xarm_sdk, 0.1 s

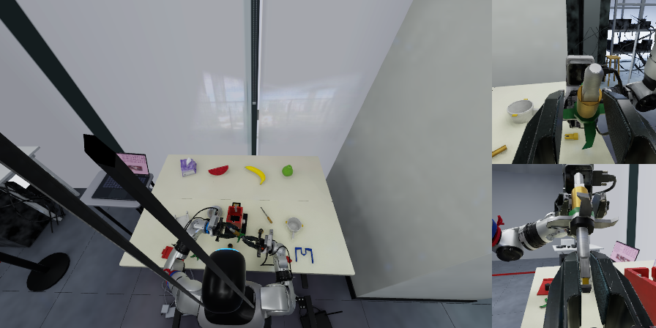R 225 -36 174, 17 90 40, 98 -20 2, 10. L 236 4 227, -19 -98 10, -98 19 -1, 30. Camera -76 -66 1005, 67 3 -74, 1 -100 -3
right.set_servo_cartesian([224.6, -36.3, 174.5, 3.5, -66.3, -104.8])
right.set_gripper_position(99)
left.set_servo_cartesian([236.0, 3.6, 227.2, -6.8, -84.2, 85.8])
left.set_gripper_position(310)

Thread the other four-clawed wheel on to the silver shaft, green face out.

right.set_gripper_position(0)
left.set_servo_cartesian([239.5, 24.1, 231.0, -9.3, -84.0, 88.0])
left.set_gripper_position(321)
